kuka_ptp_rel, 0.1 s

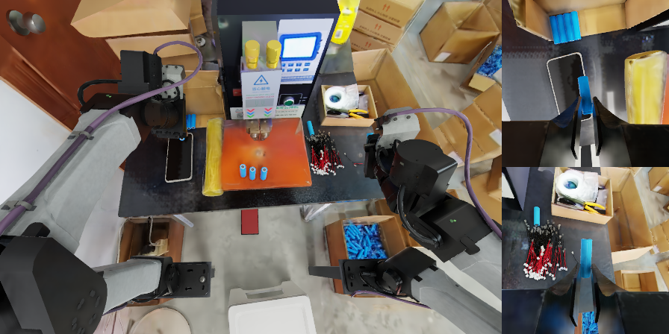R joints 27 46 28 -8 31 -3, 280 -228 162, 92 -11 -39, 0 -96 27, 14. L joints -4 84 64 -34 3 1, 354 239 135, 57 -9 -82, -11 -99 3, 14. Camera 28 70 642, 40 -1 -92, -2 -100 1

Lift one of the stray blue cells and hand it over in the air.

R: PTP_REL {A1 3.65, A2 -2.61, A3 -1.16, A4 1.54, A5 -1.13, A6 -4.91}
R: GRIP(0.0)
L: PTP_REL {A1 -0.53, A2 1.18, A3 4.76, A4 -7.16, A5 -0.61, A6 -7.03}
L: GRIP(0.0)
